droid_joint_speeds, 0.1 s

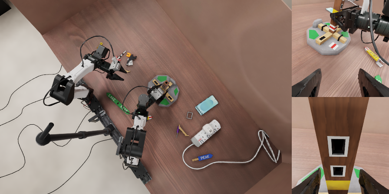R joints 44 109 45 47 37 9, 410 3 123, 97 10 -24, 10 -99 0, 48. L joints 25 73 36 -40 68 60, 255 199 154, 48 -80 -37, -77 -58 26, 49. Camera 181 -132 1406, 8 12 -99, 81 -58 0

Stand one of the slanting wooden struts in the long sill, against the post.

[0.00, 0.00, 0.00, 0.00, 0.00, 0.00, 0.51, 0.00, 0.00, 0.00, 0.00, 0.00, 0.00, 0.49]
